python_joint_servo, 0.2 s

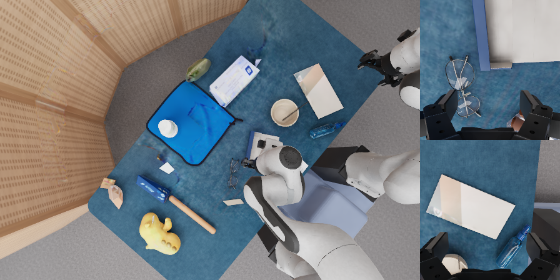R joints -12 -34 -16 -151 -10 117 23, 317 -429 287, 0 0 -100, -100 -2 0, 85. L joints -38 -1 11 -147 18 141 -22, 392 81 121, 3 20 -98, -90 -41 -11, 66. Camera 569 161 1167, 3 -4 -100, -76 -65 0
right.servo_j([-0.204, -0.597, -0.282, -2.628, -0.179, 2.043, 0.405])
right.gripper.move(0.085)
left.servo_j([-0.656, -0.011, 0.190, -2.572, 0.311, 2.467, -0.377])
left.gripper.move(0.066)

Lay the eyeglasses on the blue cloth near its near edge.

left.servo_j([-0.599, 0.027, 0.241, -2.569, 0.423, 2.505, -0.502])
left.gripper.move(0.067)
